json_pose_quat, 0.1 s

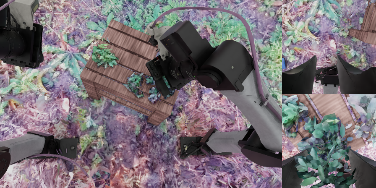R 184 -106 280, 33 31 -89, 58 -81 -6, 70. L 232 258 338, 53 -8 -85, -22 -97 -5, 36. Camera -19 10 850, 27 -6 -96, -2 -100 6
{"right": {"position": [0.184, -0.106, 0.280], "rotation": [0.100, -0.929, -0.289, -0.209], "gripper": 0.070}, "left": {"position": [0.232, 0.258, 0.338], "rotation": [0.009, 0.954, -0.115, 0.278], "gripper": 0.036}}

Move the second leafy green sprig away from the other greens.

{"right": {"position": [0.185, -0.105, 0.281], "rotation": [0.099, -0.929, -0.289, -0.209], "gripper": 0.029}, "left": {"rotation": [0.009, 0.953, -0.116, 0.278]}}
